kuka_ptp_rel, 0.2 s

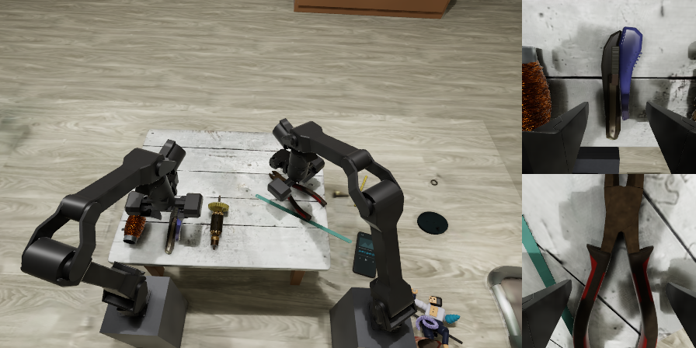R joints 32 125 97 -63 0 -14, 350 -91 316, -1 0 -100, 72 -70 0, 86. L joints -15 81 52 -62 0 -16, 211 253 357, 0 0 -100, 2 -100 0, 54. Camera -174 7 1140, 57 1 -82, 5 -100 2

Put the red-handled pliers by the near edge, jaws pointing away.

R: PTP_REL {A1 -0.03, A2 0.24, A3 -0.06, A4 0.29, A5 0.00, A6 -0.03}
L: GRIP(54.0)
